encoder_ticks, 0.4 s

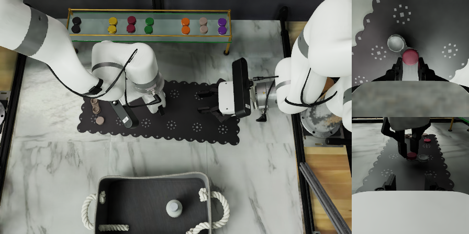R joints -12 7 -6 168 71 180, 40 -152 53, 1 94 -34, 100 -1 0, 45. L joints 5 24 -65 -2 37 155, 37 -3 35, 0 0 -100, -86 -51 0, 27. Camera -340 -81 978, 34 1 -94, 1 -100 -1
1908,2126,1978,3957,2854,4093,45,2100,2325,1314,2030,2469,3811,27

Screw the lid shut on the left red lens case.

1908,2125,1979,3957,2854,4093,46,2085,2362,1256,2065,2495,3194,21
